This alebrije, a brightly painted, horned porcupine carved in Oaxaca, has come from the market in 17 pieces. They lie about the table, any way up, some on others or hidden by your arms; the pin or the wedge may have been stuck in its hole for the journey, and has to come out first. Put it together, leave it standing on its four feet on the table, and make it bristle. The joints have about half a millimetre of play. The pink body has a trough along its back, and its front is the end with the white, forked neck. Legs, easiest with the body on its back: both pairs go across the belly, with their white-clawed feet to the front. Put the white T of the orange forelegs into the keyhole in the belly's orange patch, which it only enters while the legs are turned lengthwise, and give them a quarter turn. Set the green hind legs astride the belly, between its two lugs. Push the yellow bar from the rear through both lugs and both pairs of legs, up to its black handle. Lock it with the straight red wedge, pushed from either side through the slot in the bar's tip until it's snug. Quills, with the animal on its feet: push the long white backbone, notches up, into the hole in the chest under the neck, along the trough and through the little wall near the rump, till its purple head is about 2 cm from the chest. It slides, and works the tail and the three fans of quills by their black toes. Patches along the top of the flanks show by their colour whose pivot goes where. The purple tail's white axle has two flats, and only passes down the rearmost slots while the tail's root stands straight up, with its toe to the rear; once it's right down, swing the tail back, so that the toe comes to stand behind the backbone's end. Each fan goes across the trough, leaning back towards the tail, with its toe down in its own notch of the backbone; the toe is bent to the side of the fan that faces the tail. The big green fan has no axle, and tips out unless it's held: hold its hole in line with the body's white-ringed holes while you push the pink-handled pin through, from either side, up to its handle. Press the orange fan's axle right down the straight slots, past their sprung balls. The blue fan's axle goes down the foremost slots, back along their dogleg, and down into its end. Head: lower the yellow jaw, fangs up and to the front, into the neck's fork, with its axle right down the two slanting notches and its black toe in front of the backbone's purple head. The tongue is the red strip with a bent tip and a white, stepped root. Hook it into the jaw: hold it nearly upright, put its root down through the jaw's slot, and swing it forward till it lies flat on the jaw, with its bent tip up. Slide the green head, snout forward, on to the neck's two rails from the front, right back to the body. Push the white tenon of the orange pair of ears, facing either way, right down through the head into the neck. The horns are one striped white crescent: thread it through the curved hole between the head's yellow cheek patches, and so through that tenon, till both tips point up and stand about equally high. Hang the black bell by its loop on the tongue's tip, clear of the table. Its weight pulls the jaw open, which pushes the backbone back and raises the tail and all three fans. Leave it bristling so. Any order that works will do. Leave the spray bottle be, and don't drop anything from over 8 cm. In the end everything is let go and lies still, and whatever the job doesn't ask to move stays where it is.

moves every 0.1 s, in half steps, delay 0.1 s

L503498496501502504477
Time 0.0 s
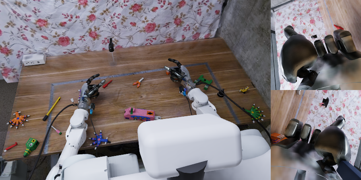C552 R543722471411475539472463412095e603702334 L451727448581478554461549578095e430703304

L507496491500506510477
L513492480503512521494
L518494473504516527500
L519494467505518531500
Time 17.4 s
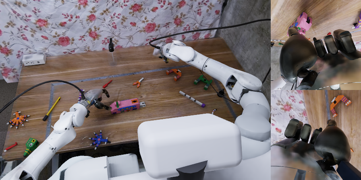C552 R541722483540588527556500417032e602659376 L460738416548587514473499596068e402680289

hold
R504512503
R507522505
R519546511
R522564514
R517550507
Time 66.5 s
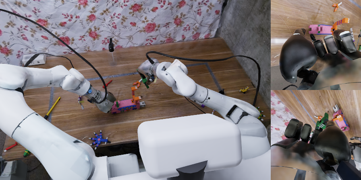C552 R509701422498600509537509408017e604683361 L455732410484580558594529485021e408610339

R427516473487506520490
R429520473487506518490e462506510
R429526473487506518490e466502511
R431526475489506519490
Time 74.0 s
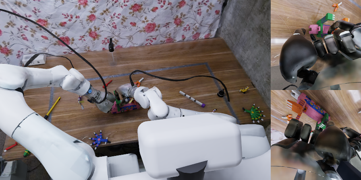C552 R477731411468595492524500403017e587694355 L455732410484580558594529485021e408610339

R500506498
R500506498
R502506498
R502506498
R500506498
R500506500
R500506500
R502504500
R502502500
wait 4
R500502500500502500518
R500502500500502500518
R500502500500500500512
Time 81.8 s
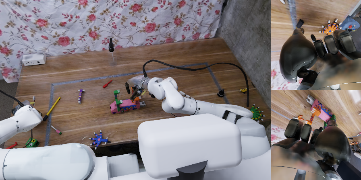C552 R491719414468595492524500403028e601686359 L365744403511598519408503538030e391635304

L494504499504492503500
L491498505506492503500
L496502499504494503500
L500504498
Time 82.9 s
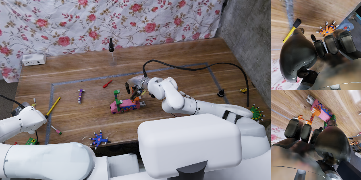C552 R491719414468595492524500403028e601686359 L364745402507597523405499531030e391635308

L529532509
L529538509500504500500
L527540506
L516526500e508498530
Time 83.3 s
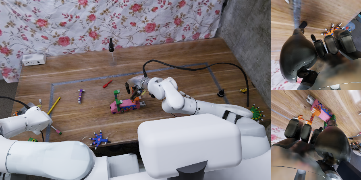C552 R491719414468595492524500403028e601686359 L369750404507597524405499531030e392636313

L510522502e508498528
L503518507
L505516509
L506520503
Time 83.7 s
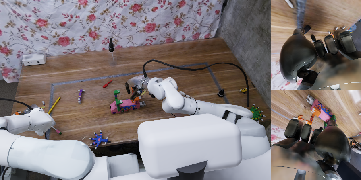C552 R491719414468595492524500403028e601686359 L371755405507597524405499532030e394637317

L504514501
L502512502
L499514504
L499512504
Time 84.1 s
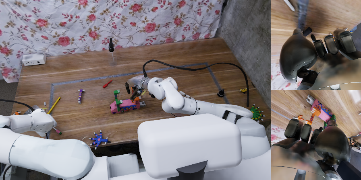C552 R491719414468595492524500403028e601686359 L371757405507597523405499532030e394638319

L502510500
L502508500
L500504502500500498468
L500504502500500498468
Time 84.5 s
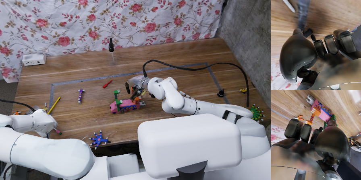C552 R491719414468595492524500403028e601686359 L371759406507597523405499532022e395639320

L498502500500500500489
L500502498500500500489
L500502498500500500489
hold
R498496500502496498493 L500494500
R496494497507492495493 L502486500
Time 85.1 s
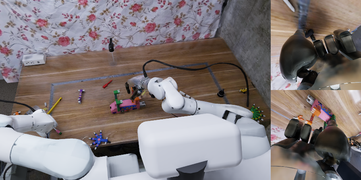C552 R491719414469595492524500403028e601686359 L371759406508597524405500532014e395639320

R493490495514484490500 L508466513500506500490
R487488490518478487500 L512452528500512500490
R487490490520476487500 L525448544502518500490
R487494490520474487500 L536450552502524500490
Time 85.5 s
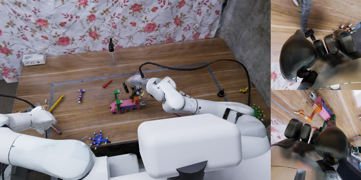C552 R490717413476597499535508407024e602684361 L374754409509597522408500538014e394636319

R493498493516482490500 L530466539502520500490
R491498493516482490500 L539468536502524498490
R489498490520476487500 L551472534500532498490
R493500493514482490500 L536476526502522500490
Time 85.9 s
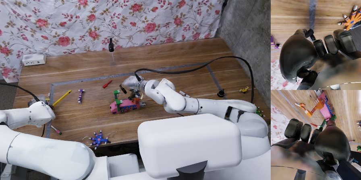C552 R488716411483598508550516415024e604681362 L382748416513597520416500554014e394632319

R493500495514482490500 L537476522502522500490
R487500492520476487500 L554480518500532500490
R487502490525472486500 L567478512502536498490e493496479
R487506490523472485500 L566478506502536498490e492500472
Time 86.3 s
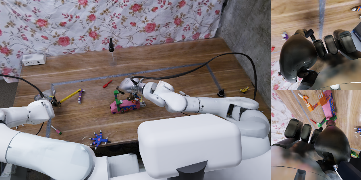C552 R486716410489598518564521426024e605678364 L392744420517597517429500570014e394629319

R487508490523474483500 L566488492501534496490
R487506492525474484500 L567490486500534498490
R493506493514484490500 L540494490500520498490
R495508495511484492500 L539496484500520498490e494510473
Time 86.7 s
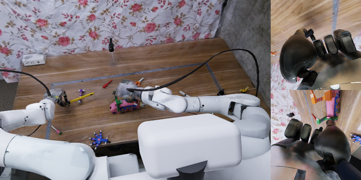C552 R483717408494595532578525442024e606675365 L405742419522597513448500585014e393629315

R491508495518478489500 L551498473502528500490e491514466
R495508495514484490500 L544500476501520496490
R495508495514484490500 L541506470498516498490
R491508495518480489500 L548506465500522500490
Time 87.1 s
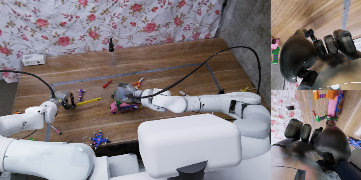C552 R481718407495591541586525455024e607673366 L414743415524597509462500593014e392630311

R493508495514482490500 L548506465500520498490e496512473
R493512493516480488500 L544508476500512498490e497516481
R491512495523476485500 L549512485500508498490
R489516490523474483500 L542514488
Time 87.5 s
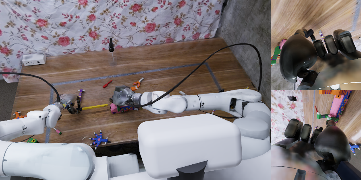C552 R480719406495586551593523471024e607671368 L423744409525597507473500596014e391631308

R487516490523472485500 L527510496
R485516490523472485500 L510504502
R487520490523472483500 L504502501
R485520490525472484500 Le499508492
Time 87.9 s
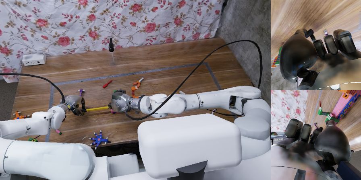C552 R477722404493577564599515493024e606668370 L427746408525597506475501597014e392632309

R485520490525472486500 Le499508492
R487524490523472485500
R487526490523474483500
R487526490523474483500
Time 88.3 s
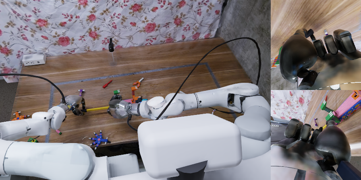C552 R474726403487566574599505514024e604666372 L428746408525597506475501597014e392633309

R486526488523472483500
R487526490523472483500
R487528490523472485500e485500506
R487530490523472485500e485502506
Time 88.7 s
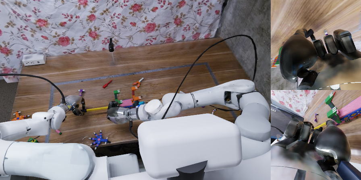C552 R471730401478555581594490533024e601664374 L428746408525597506475501597014e392633309

R487532490523474483500
R488532488523472483500
R487532490525472484500
R489536492525474484500
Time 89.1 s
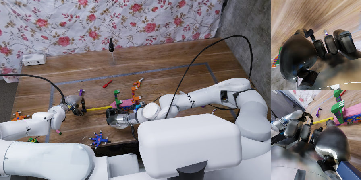C552 R469736399467544584584474547024e597663376 L428746408525597506475501597014e392633309

R487536490521474485500
R493526493512484490500
R496522497511488494500
R495520495511488494500
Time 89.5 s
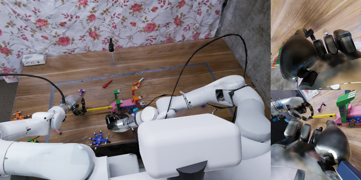C552 R467741398458536583574461555024e593662377 L428746408525597506475501597014e392633309

R497520493509490493500
R495516495509490493500
R496514497507492495500
R496514497507492495500
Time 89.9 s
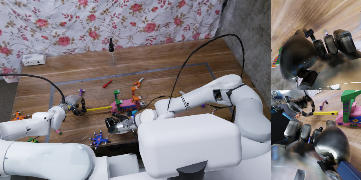C552 R466745397453533582568454557024e591662378 L428746408525597506475501597014e392633309

R496516497507492495500
R496512497505494497500
R498508500
hold
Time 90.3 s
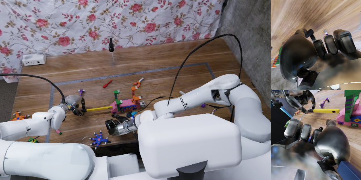C552 R465747396450531581564451558024e589662378 L428746408525597506475501597014e392633309

hold
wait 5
L500496500504494501490
L502494502508488501490
L510496502508488501490
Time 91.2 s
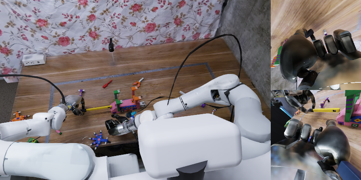C552 R465747396450531581564450558024e589662378 L427745409524597509473498596014e391633308

L516500499504492501490
L514502498
L514502498
L514502500
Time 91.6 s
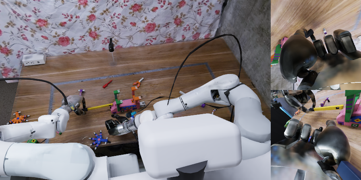C552 R465747396450531581564450558024e589662378 L429744409523596513468495595014e391634308

L510502500
L504502499
hold
hold
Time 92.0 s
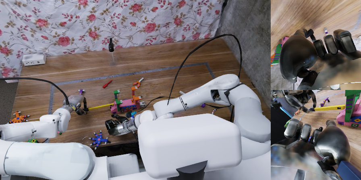C552 R465747396450531581564450558024e589662378 L430745409523596513468495595014e392634309

L502502500
L504502503
L508502503
L510502504
L514502502
L514502502
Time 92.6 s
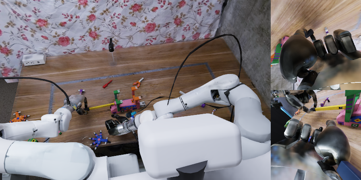C552 R465747396450531581564450558024e589662378 L432745410523596513468495594014e392634310

L516502500
L516502500
L518502501
L518502501
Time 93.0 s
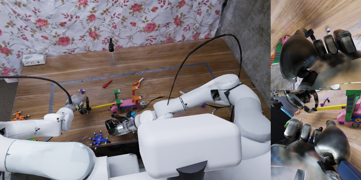C552 R465747396450531581564450558024e589662378 L434745411523596513467495594014e392634312

L518502501
L518502501
L518502501
L516502500
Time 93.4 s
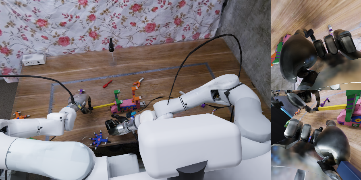C552 R465747396450531581564450558024e589662378 L437745411523596513468495594014e393634314

L518502503
L518502503
L518502503
L516502500
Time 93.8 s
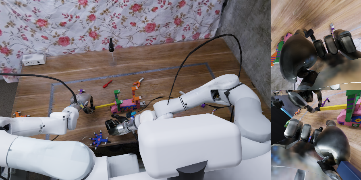C552 R465747396450531581564450558024e589662378 L439745412523596513468495594014e393634316

L518502501
L518502501e507496519
L518502503e507496519
L516502502
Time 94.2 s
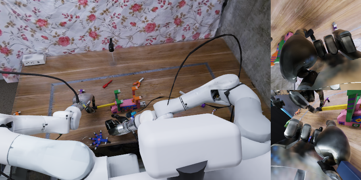C552 R465747396450531581564450558024e589662378 L442745412523596513467495594014e394634319

L510500500
L504502499
hold
hold
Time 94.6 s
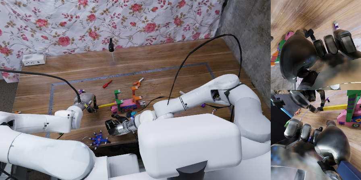C552 R465747396450531581564450558024e589662378 L443745413523596513468495595014e394634320

R512500498496502501478
R523500495491504505478
R547500495482508511500
R562502493475512516500
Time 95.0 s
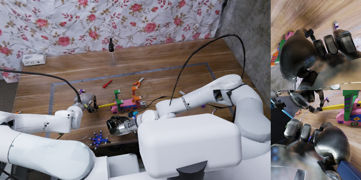C552 R468747396450533580567455560000e593662377 L443745413523596513468495595014e394634320

R569506497471514518500
R565506496469514517500
R561504499469516517500
R556504503471518518500
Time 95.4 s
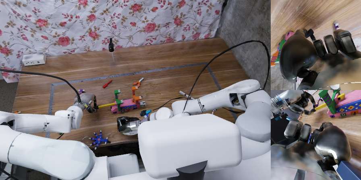C552 R480747395453543577576477560000e608663371 L443745413523596513468495595014e394634320

R552502504471518520500
R550502506471518520500
R549502510471518518500
R547502509471518518500
